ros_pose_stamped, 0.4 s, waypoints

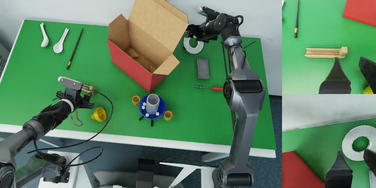R 568 -193 99, 40 32 -86, -2 -94 -35, 46. L 277 244 81, 68 -19 -70, -29 -96 -1, 42. Camera -30 1 861, 38 2 -93, 7 -100 0
right_pose: {position: {x: 0.5683, y: -0.1926, z: 0.0989}, orientation: {x: -0.964, y: 0.044, z: -0.200, w: 0.173}}
right_gripper: {position: 0.0465}
left_pose: {position: {x: 0.2765, y: 0.2437, z: 0.0814}, orientation: {x: 0.913, y: -0.136, z: 0.381, w: 0.050}}
left_gripper: {position: 0.0417}

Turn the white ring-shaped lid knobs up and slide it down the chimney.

right_pose: {position: {x: 0.5671, y: -0.1915, z: 0.0904}, orientation: {x: -0.965, y: 0.042, z: -0.194, w: 0.173}}
right_gripper: {position: 0.0477}
left_pose: {position: {x: 0.2767, y: 0.2439, z: 0.0812}, orientation: {x: 0.913, y: -0.137, z: 0.381, w: 0.050}}
left_gripper: {position: 0.0425}
